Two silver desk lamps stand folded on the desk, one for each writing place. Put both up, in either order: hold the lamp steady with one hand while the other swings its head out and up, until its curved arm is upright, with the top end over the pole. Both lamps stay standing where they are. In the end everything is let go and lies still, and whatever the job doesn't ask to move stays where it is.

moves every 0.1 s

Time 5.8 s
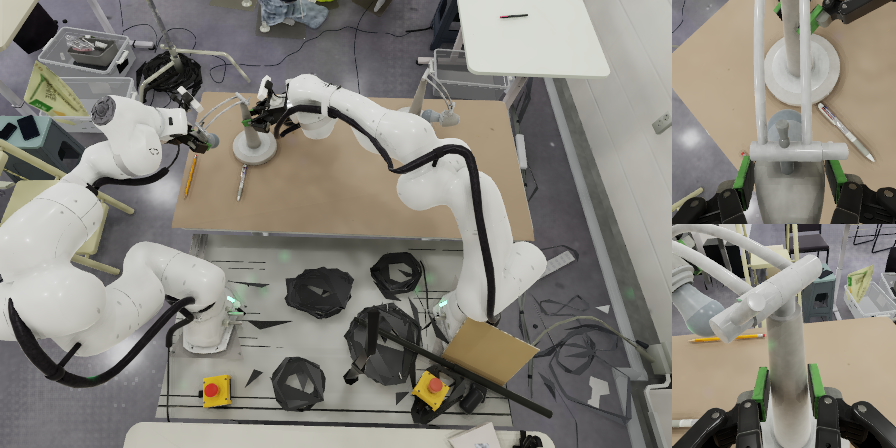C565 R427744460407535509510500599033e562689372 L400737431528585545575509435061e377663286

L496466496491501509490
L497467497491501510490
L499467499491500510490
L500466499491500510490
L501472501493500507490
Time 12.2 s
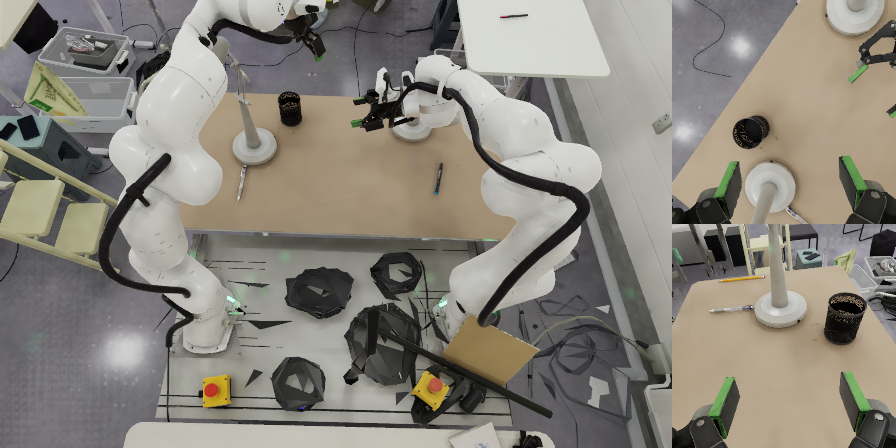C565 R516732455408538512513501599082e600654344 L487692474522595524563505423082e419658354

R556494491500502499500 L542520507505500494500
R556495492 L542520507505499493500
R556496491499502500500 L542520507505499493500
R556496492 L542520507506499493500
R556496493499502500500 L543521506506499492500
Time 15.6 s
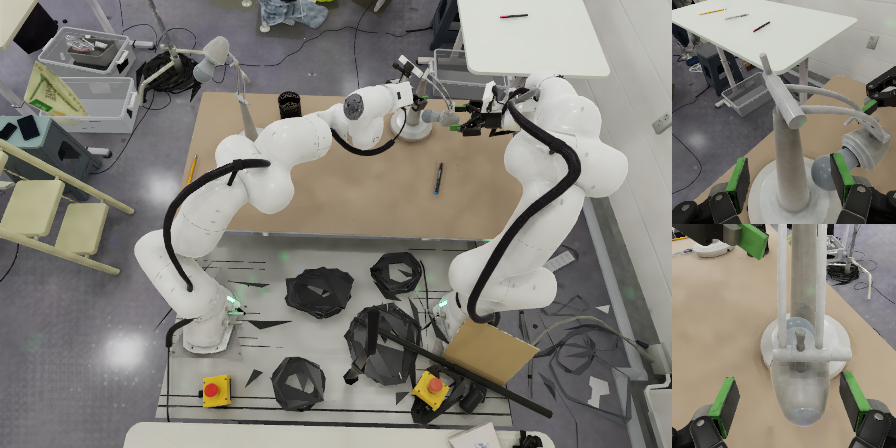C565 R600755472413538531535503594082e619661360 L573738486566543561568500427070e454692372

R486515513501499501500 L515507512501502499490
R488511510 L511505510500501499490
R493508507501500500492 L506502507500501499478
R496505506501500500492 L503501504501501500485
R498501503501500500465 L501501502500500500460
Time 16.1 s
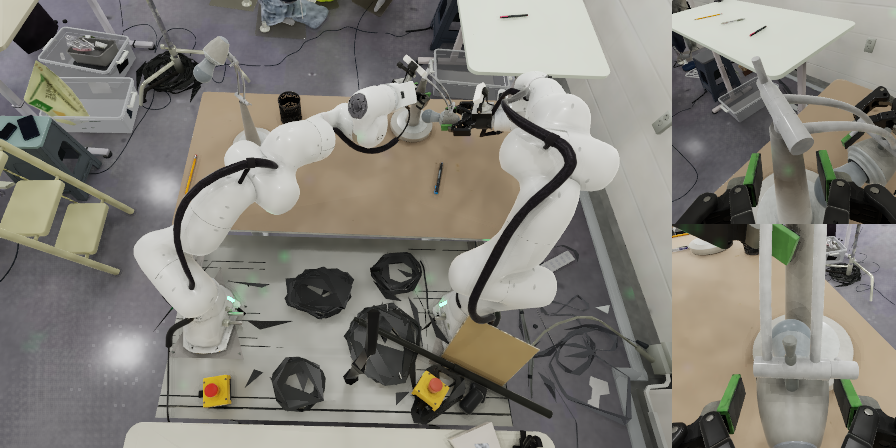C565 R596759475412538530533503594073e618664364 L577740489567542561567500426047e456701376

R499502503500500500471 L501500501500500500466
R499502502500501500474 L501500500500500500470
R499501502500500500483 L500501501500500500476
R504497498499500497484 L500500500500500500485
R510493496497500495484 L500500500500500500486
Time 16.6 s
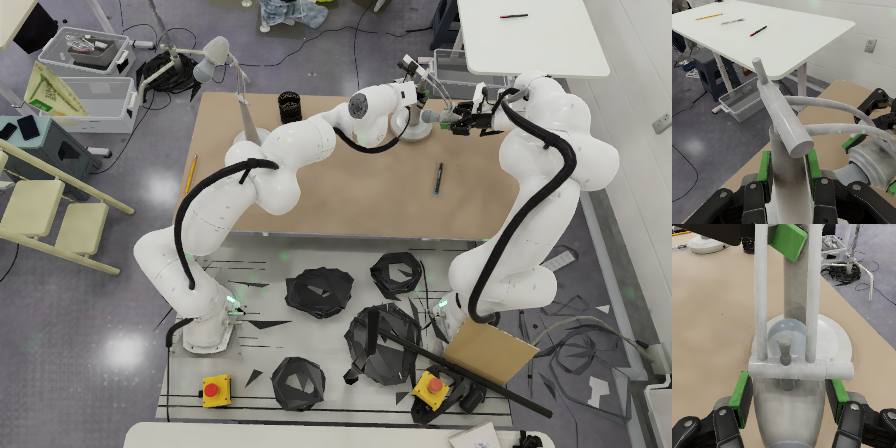C565 R596759476413538530534503594061e618664364 L577740490567542561567500426029e456701376

R517485491494500491484 L500500500500500500486
R521480490494501489490
R521477490493501488490
R519476491494501489490
R516474493494501490490
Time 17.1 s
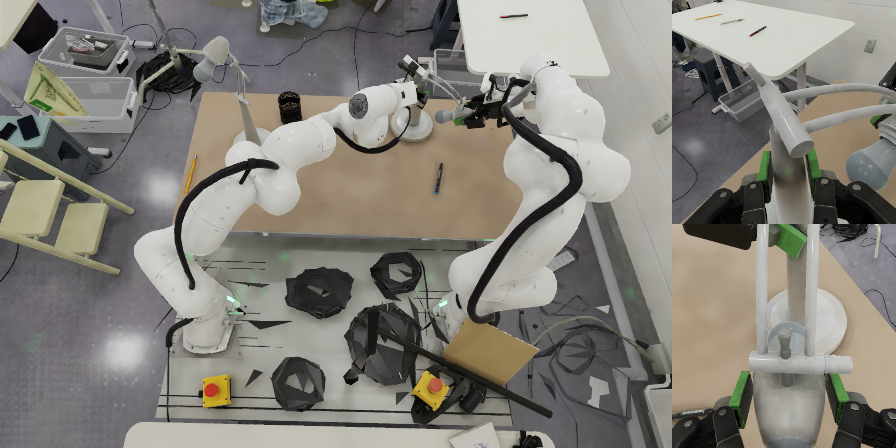C565 R606749470423559525535507593061e616658354 L578740489568542561567500426029e457701376

R516472493494501490490
R514471494494501489490
R512470495494501489490
R510470496494501489490
R508468497494500489490
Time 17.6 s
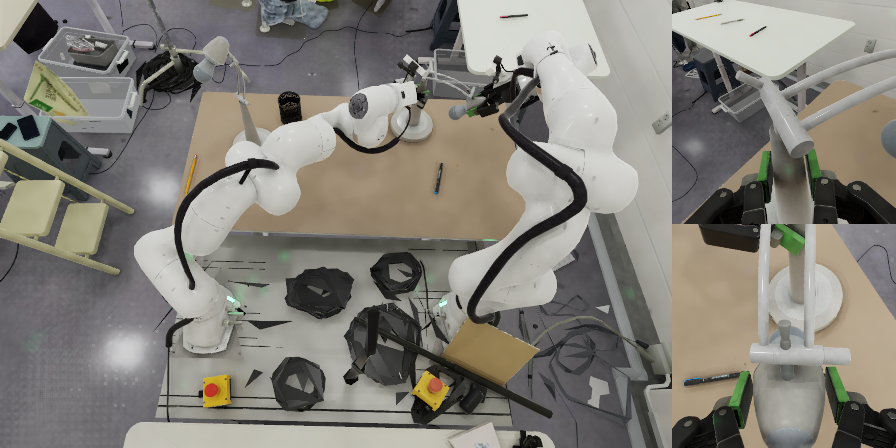C565 R612736467438576518538509592061e614654346 L578740490567542561567500426029e457701376

R506467498494500489490
R505467499494501489490
R503467499494501489490
R501467500494501489490
R499473501495501492490
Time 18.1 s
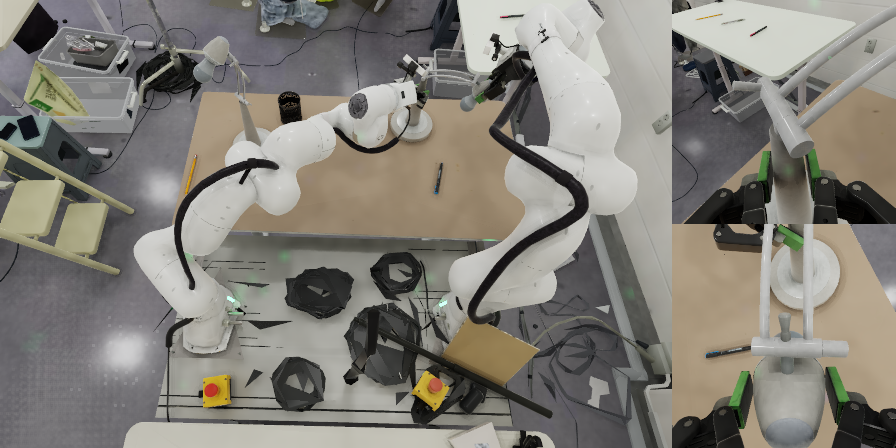C565 R614721466455589509541511590061e613654345 L577740490567542561567500426029e457701376

R498479502496500494490
R499489502498500498517
R499494501500500499517
R499497501504501507517
R499499501506501513509
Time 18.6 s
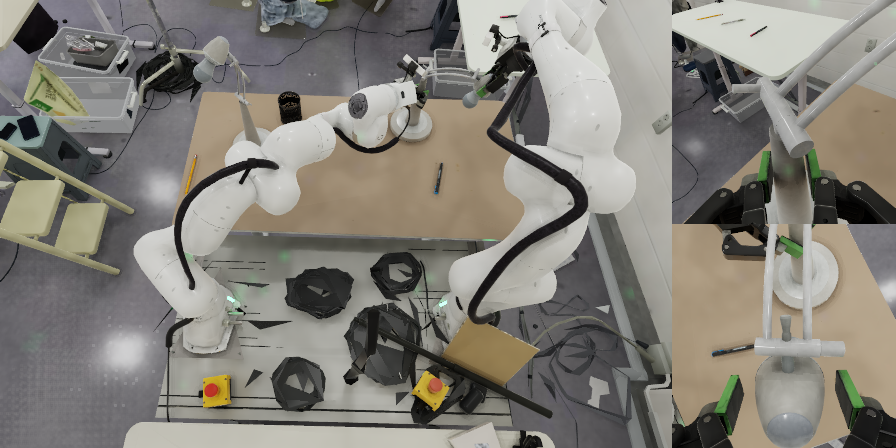C565 R613716467454588510542512590077e613654345 L577740490567542561567500426029e456701376

R501501500508502516500
R500500500508502516500
R497500501508502516500
R498501501508502516500
R498503502509502516500
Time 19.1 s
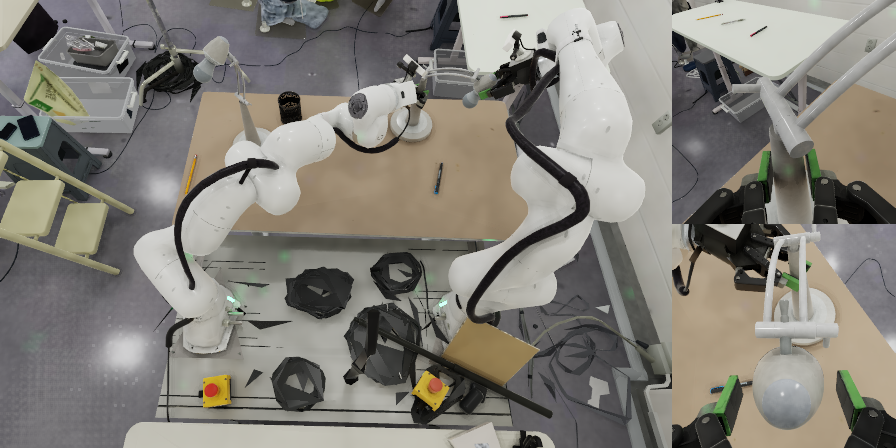C565 R613717467431568523542512590078e615653342 L577740490567542561567500426029e456701376

R496503502509502517500
R496502502507502515467
R496502502506501512467
R497500502504500506471
R499500501501500502479
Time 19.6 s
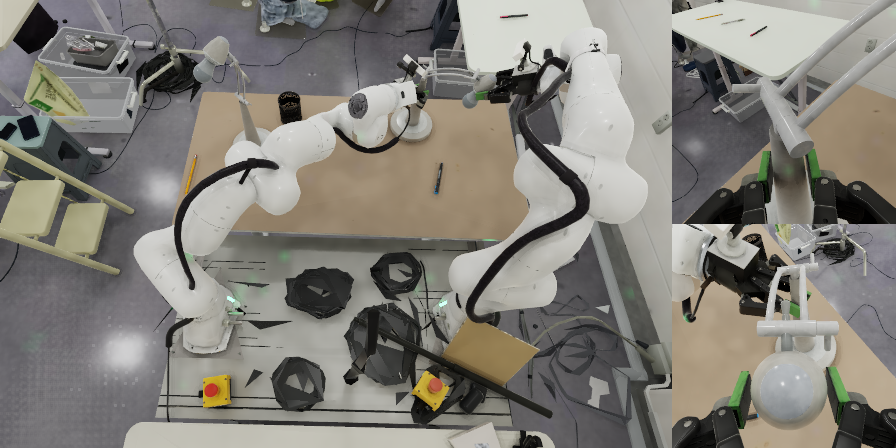C565 R612718468419551530541512590062e616653342 L577740490567542561567500426029e456701376

R499492501499500497483
R498485502497501495483
R495475504496501492483 L501500499
R493470505496501491490
R490469507496501491490
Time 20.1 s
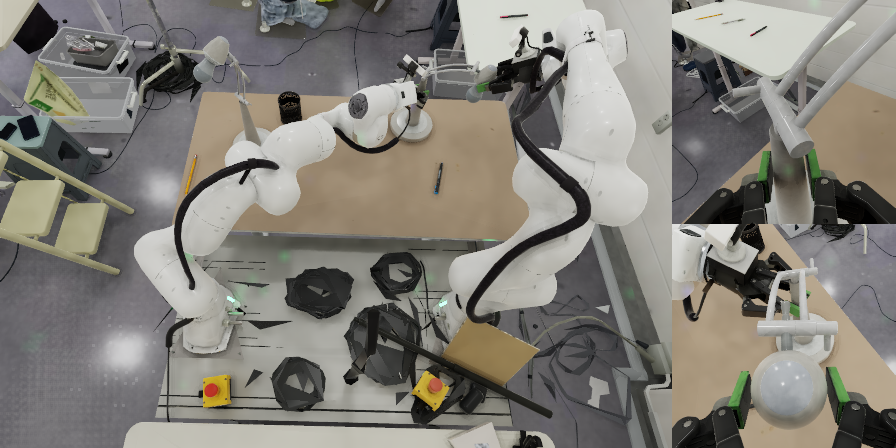C565 R610709468427562527543512589062e615652340 L577740490567542561567500426029e457701376

R489469507496501491490 L502500499
R487471509496501491490 L502500499
R485471510496501491490 L502500499
R483473511496501491490 L502500499
R482475511495501491490 L502500499
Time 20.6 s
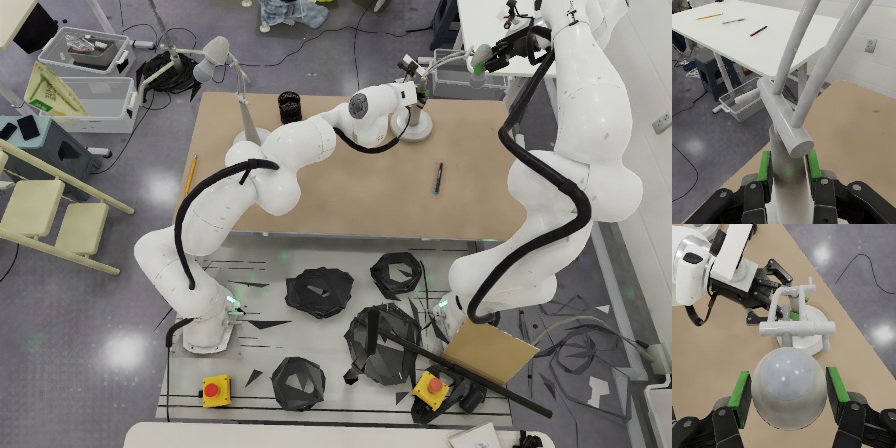C565 R604696471440577522547511587062e613653341 L577740490567542561567500426029e457701375

R480477512495501491490 L503500499
R478477513496501491490 L503500499
R477480514496501491490 L503500499
R476482514496501491490 L503500498
R475484514495500491490 L503500498
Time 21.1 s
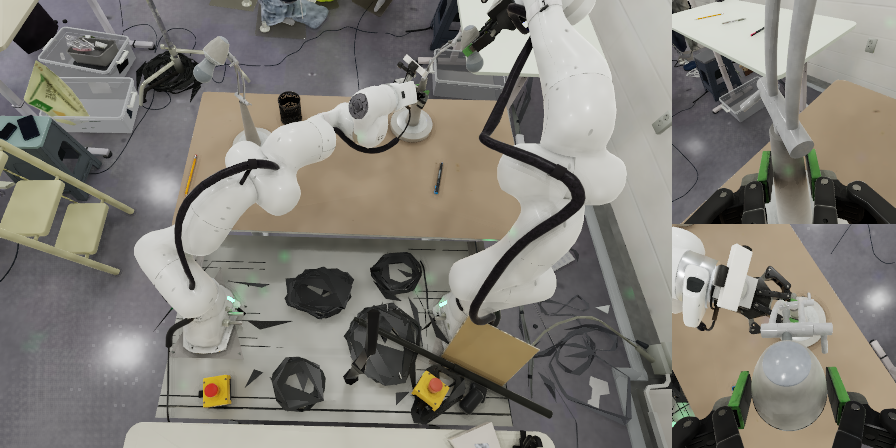C565 R595686476455588517551510586062e610656350 L577740490567542561567500426029e457701375

R474485515495500491490 L504500498
R473488515496500491490 L504500498
R473490515496501491490 L504500498
R480494512497501494490 L504500498
R485497509498500496490 L504500498
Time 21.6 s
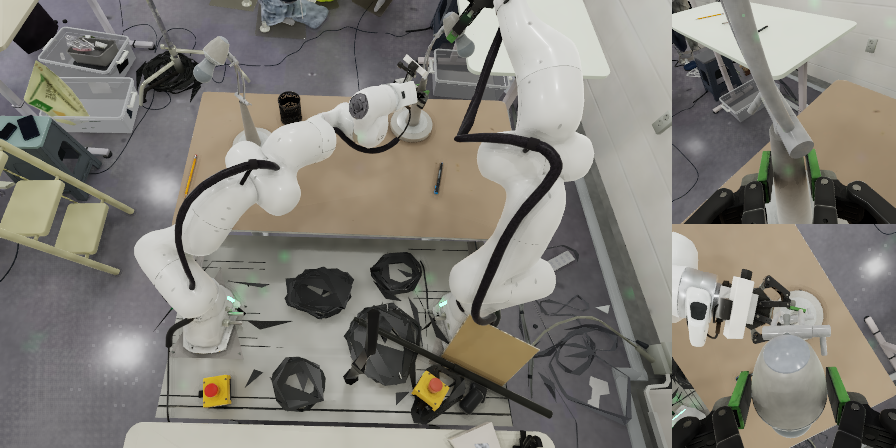C565 R584681482470595511553507585062e606664366 L578740490567542561567500426029e457701375

R493500505 L504500498
R495501503 L504500498
R496501503 L504500498
R496501503 L504500498
R496501503 L504500498
R496501503 L504500498
R496501503 L504500498
R497501503 L504500498
R497501502500500501521 L504500497500501500540
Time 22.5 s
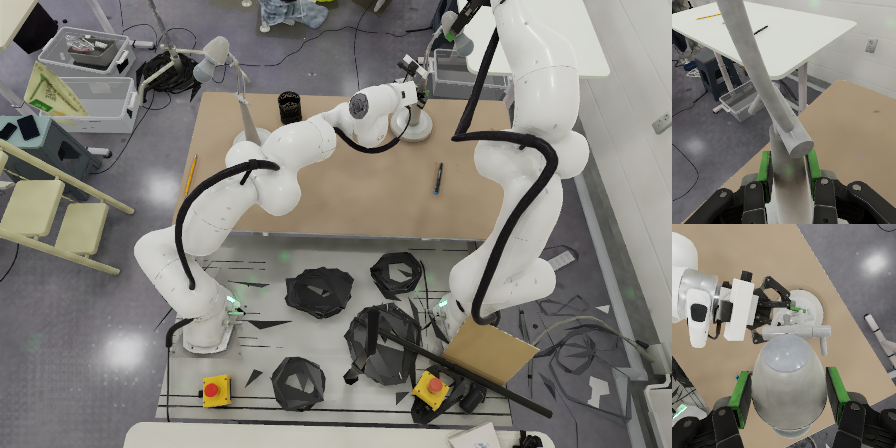C565 R584681482471595510553507585062e606666368 L578740490567542561567500426029e457701375

R497501502500500501521 L503499497500501500540
R504499499500500501521 L499497494500501500540
R513496495500500500513 L491494495500500500540
R527490486500500500505 L481489489501500500534
R534489480 L475485482501500500526
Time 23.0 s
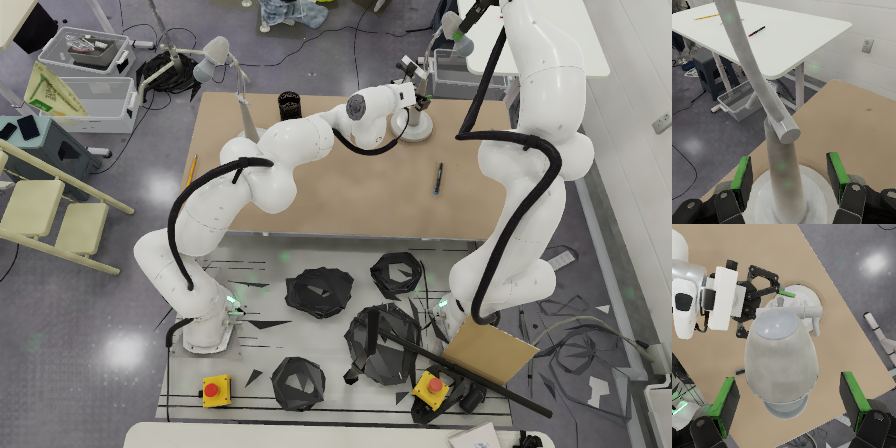C565 R590679480470595510553507584082e608664366 L575737485568542560567499426069e454694373

R538488477 L472485478500500500517
R536489478 L471485479500500501509
R529491483 L476488485
R524493486 L481490488
R511497492 L490495495
